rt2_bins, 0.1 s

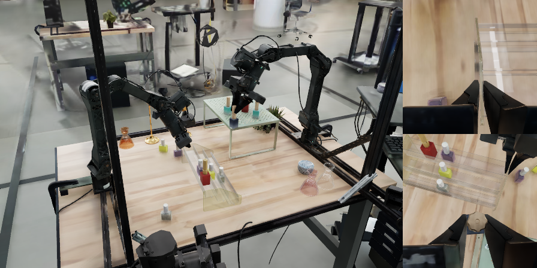R -2 -73 247, -12 56 -82, 98 21 -1, 17. L 68 98 84, -5 -49 -87, -100 8 1, 4. Camera -1062 483 789, 82 -32 -48, -37 -93 0

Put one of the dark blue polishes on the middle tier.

0 112 140 120 127 129 117 255 128 128 128 128 128 128 255
